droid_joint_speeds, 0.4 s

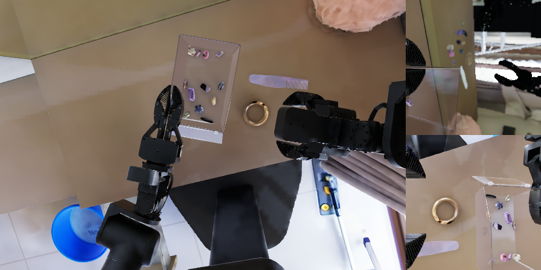R joints -62 -80 97 -148 -62 51 -5, 189 -157 140, 6 40 -92, 93 -35 -9, 71. L joints 31 22 -30 -96 6 -25 12, 299 61 94, 91 -38 -19, -37 -93 8, 3. Camera 294 -64 855, -13 10 -99, -21 -98 -8

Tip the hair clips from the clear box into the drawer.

[0.00, 0.00, 0.00, 0.00, 0.00, 0.00, 0.00, 0.32, 0.19, 0.14, 0.04, -0.46, 0.00, 0.24, 0.07, 1.00]
